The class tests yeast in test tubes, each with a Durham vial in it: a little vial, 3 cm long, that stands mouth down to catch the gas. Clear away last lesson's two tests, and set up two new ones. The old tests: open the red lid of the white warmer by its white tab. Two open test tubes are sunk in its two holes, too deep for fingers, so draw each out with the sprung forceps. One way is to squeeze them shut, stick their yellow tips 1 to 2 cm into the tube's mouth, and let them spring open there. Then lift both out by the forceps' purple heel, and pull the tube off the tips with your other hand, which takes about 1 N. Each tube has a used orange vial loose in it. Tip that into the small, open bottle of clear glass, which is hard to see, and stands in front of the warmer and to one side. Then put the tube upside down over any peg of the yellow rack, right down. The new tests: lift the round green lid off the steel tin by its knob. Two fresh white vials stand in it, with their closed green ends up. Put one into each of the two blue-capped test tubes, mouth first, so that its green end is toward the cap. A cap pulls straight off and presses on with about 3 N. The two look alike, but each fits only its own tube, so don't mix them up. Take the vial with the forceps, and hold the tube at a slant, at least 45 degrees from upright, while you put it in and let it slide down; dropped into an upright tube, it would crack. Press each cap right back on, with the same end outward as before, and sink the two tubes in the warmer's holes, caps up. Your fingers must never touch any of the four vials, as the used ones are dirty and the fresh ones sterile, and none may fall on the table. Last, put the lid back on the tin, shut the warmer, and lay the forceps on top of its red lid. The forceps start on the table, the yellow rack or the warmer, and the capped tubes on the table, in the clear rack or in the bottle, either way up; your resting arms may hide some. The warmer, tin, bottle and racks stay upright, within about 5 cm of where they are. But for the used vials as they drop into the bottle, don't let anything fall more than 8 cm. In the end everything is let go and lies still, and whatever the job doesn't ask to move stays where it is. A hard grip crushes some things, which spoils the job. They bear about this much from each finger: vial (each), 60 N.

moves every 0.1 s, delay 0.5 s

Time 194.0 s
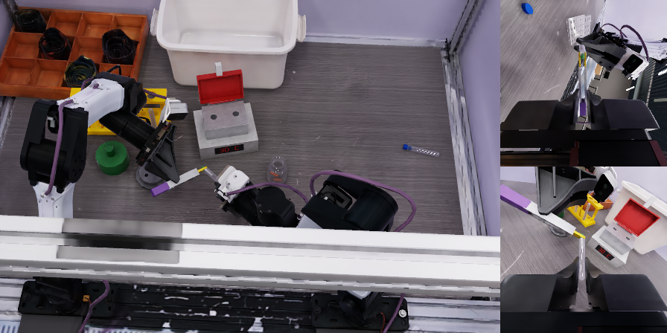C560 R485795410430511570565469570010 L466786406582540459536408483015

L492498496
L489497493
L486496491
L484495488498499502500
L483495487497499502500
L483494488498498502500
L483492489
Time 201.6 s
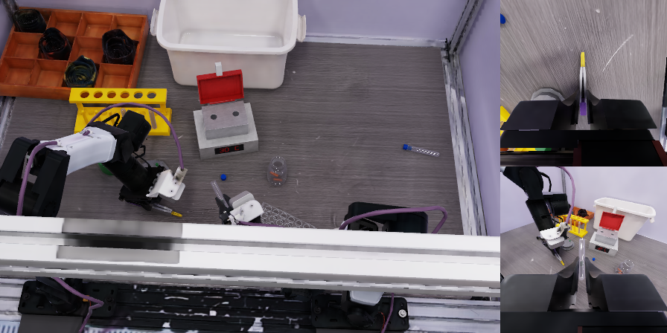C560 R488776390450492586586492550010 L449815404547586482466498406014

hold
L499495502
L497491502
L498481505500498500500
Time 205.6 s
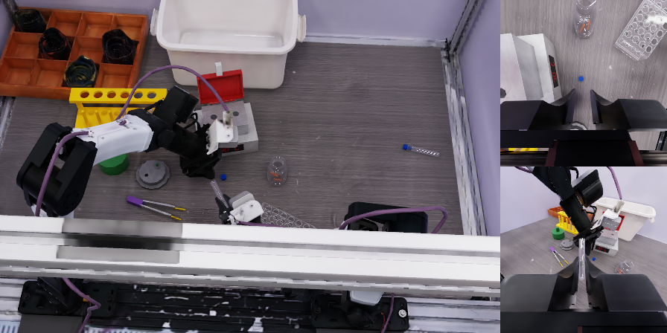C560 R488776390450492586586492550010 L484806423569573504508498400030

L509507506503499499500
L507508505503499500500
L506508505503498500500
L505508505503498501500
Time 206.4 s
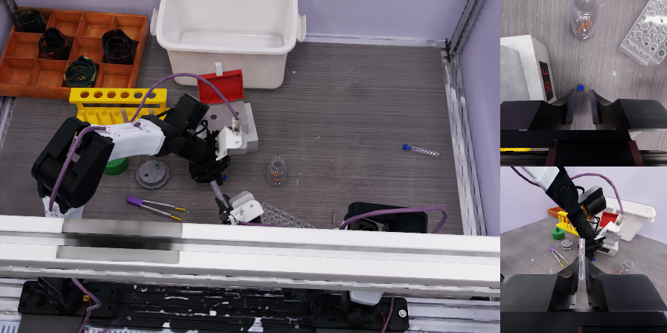C560 R488776390450492586586492550010 L488813423569573502507496400030

L499502505503498501500
L499502505503498501500
L498502504502498502500
L498503503502498502500
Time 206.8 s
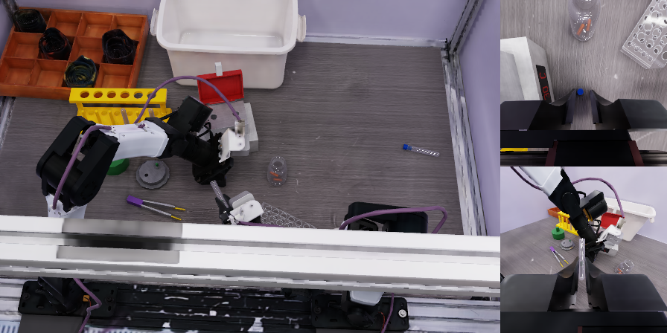C560 R488776390450492586586492550010 L490815423569572501507496400030

L497503502502498502500
L498502502501499502470
L498502500501499501470
L498502499500500501481
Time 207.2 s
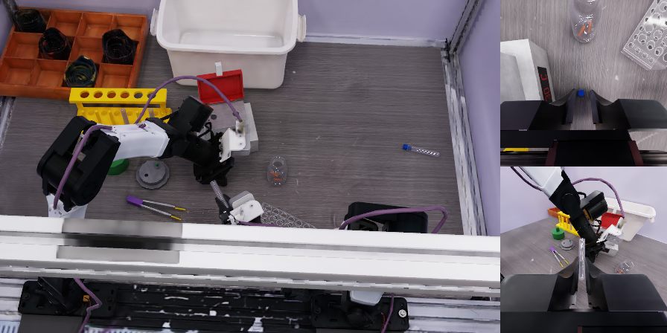C560 R488776390450492586586492550010 L490815424570572502507497400030

L498502498500500501489
L499502498499500500489
L499502498499500500489
L499502498
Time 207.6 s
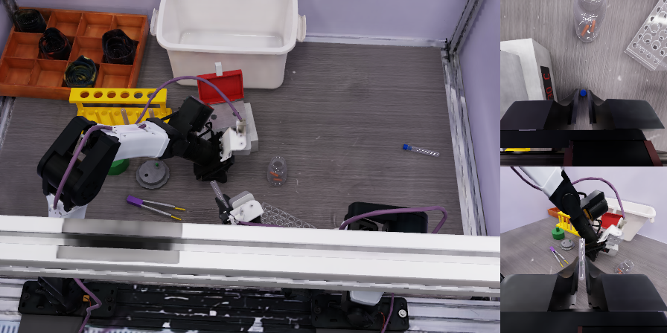C560 R488776390450492586586492550010 L490815425569573505508499400015

L499502498
L499502498
L499502498
L499502498
L499502498
L498502497
L498502497
L498502497
L498502497
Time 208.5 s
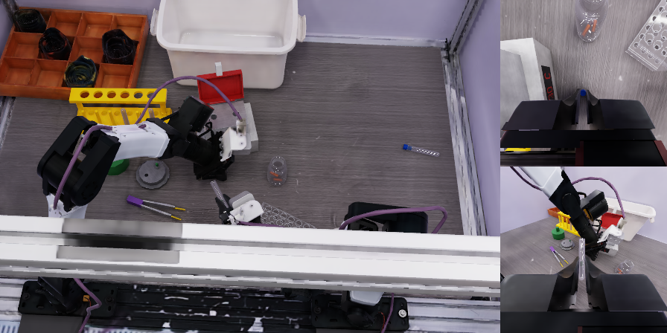C560 R488776390450492586586492550010 L490815425568573505509499400011

L498502497
L498502497
L498502497
L498498497
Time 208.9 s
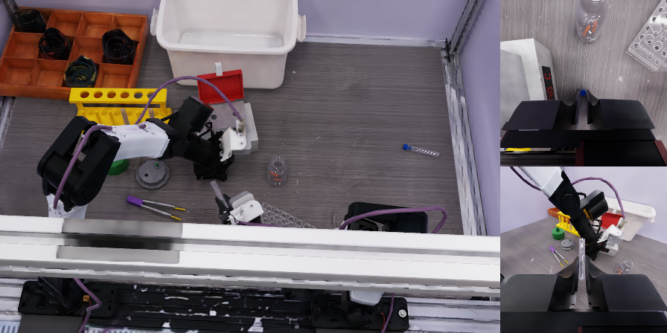C560 R488776390450492586586492550010 L490815425569572506509499400011

L498494497
L496481496497499500490
L494469495494497499490
L490451486485493495490
L491433482479488489490
L490415479472483482490
L489407476467481479490
L488408470462481479490
L487412464458482479490
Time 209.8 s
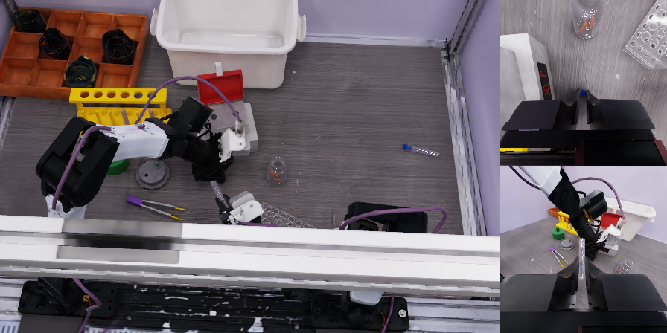C560 R488776390450492586586492550010 L488815422567574503510495401011

L488416461456485480490
L488417460456486481490
L493433464463491484490
L499448467470494487490
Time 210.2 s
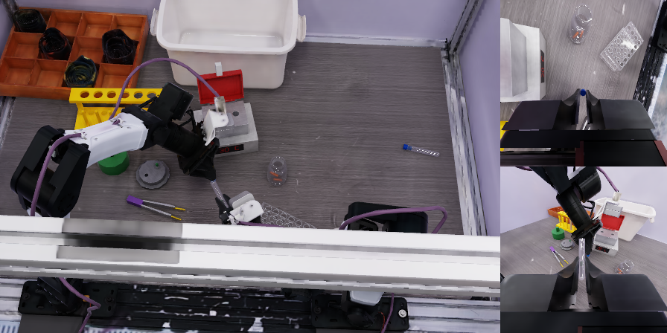C560 R488776390450492586586492550010 L484797416575566497524469408011

L503467476481498491490
L505478485489499494490
L506481493497500494490
L505481498501501494490
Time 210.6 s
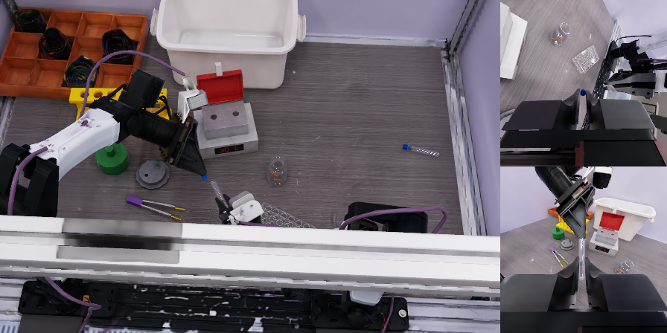C560 R488776390450492586586492550010 L480776407586550490531433432011

L504481499503502494490
L504480500505502494490
L504480500505502494490
L504480500505502494490
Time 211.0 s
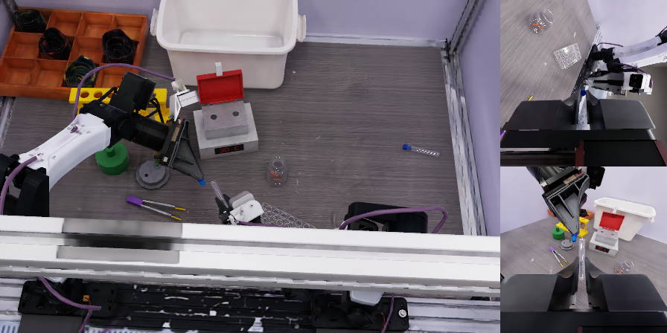C560 R488776390450492586586492550010 L480771401589543485531418451011

L503482500505502494490
L503485501505502495490
L503489502504501497490
L502494503
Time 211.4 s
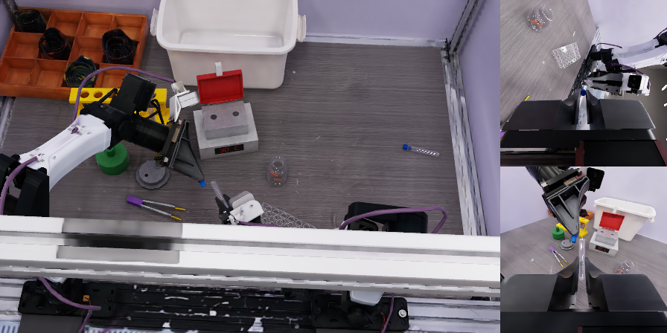C560 R488776390450492586586492550010 L480771400589542485531417454011

L501496503
L500499502
hold
hold
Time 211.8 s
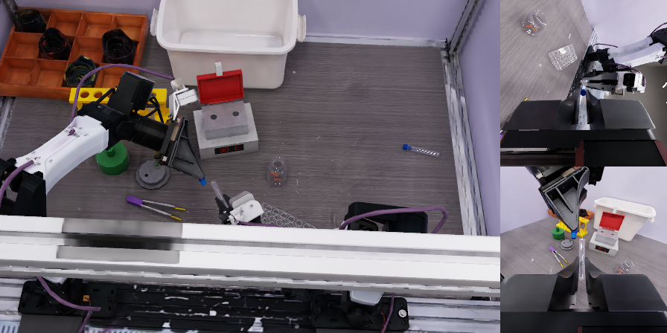C560 R488776390450492586586492550010 L480767400591539485527417451011

hold
hold
hold
hold
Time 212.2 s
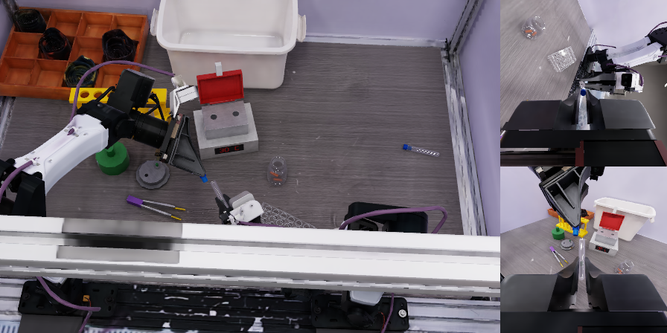C560 R488776390450492586586492550010 L481766400591538485526418449011

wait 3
L501501501501499501490
L503501501502499501490
L505500502505498502490
L508500503507497503490
L507500503508496503490
L506501504507496503490
L506502505506496503490
L504505504503497503490
L503505504502497503490
L501505504501497502490
L501504504501497502490
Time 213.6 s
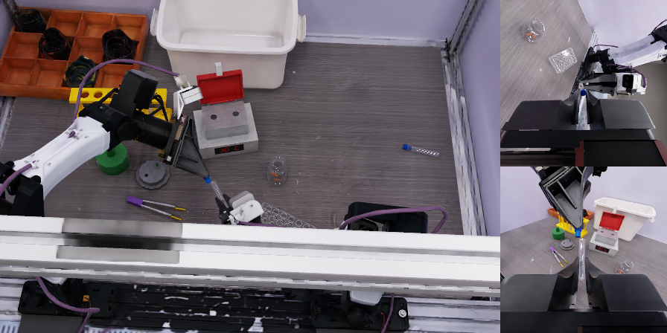C560 R488776390450492586586492550010 L483765400591540487526421445011

L501504504
L501504503
L500503503
L500503501
